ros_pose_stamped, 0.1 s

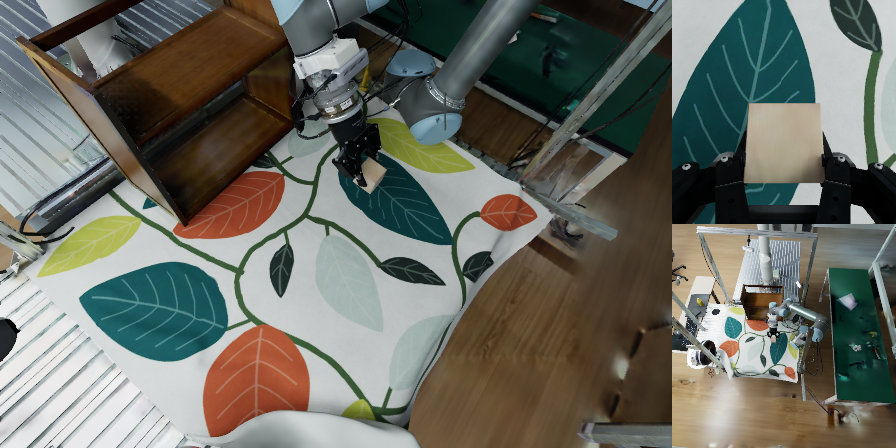R 318 98 99, -1 53 -85, 100 2 0, 50. Camera 774 312 756, -41 -26 -87, -61 79 5
pose: {position: {x: 0.3180, y: 0.0982, z: 0.0990}, orientation: {x: -0.672, y: -0.687, z: -0.194, w: 0.196}}
gripper: {position: 0.0496}

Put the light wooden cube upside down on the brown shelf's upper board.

pose: {position: {x: 0.3321, y: 0.0610, z: 0.1593}, orientation: {x: -0.670, y: -0.722, z: -0.119, w: 0.124}}
gripper: {position: 0.0258}
